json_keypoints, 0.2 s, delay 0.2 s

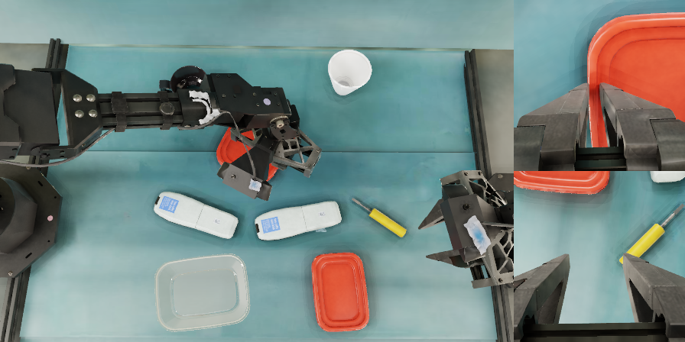R -43 -247 157, -9 45 -89, 98 19 -1, 39. L 118 -24 33, -6 -5 -100, 47 88 -7, 6. Camera -144 7 835, 29 1 -96, 2 -100 0
{"right": {"points": [-31.8, -301.4, 263.1, -72.0, -253.0, 156.8, -13.8, -241.7, 156.4]}, "left": {"points": [124.7, -17.8, 152.2, 123.8, -12.2, 31.6, 111.3, -35.5, 33.5]}}

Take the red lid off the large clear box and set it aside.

{"right": {"points": [-31.8, -301.1, 263.8, -72.4, -252.6, 157.5, -13.5, -241.2, 157.2]}, "left": {"points": [123.6, -18.1, 138.7, 120.7, -14.8, 18.4, 111.4, -32.5, 19.8]}}
